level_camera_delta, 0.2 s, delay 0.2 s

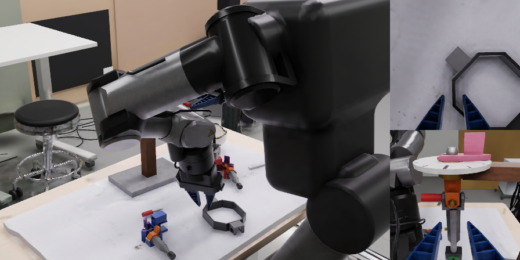R -18 499 1327, -67 15 -73, -74 -2 68, 33. L 23 731 1207, 13 93 34, 94 0 -34, 22. Camera 768, 0 40 92, 100 0 0

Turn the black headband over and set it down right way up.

R500500500500500500499 L501509502500500500499
